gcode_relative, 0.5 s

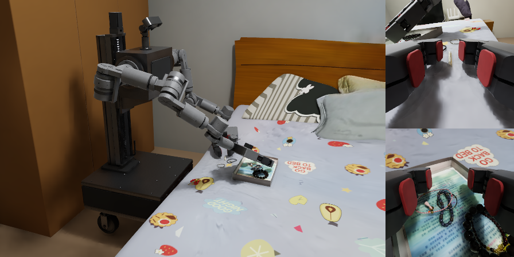R 756 21 594, 46 72 -51, 84 -54 -1, 84. L 517 95 569, 27 -95 -14, -96 -25 -16, 42. Base. Camera 974 -1689 1391, -33 88 -34, 94 35 0

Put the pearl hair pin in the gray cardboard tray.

T1 G91 G1 X-14.1 Y-25.7 Z44.0 A0.3 B-0.3 C0.1 S105.3
T2 G91 G1 X6.3 Y-8.7 Z-12.4 A-1.6 B-0.5 C-0.2 S35.9
M100 (base) 0.0 0.0 0.2
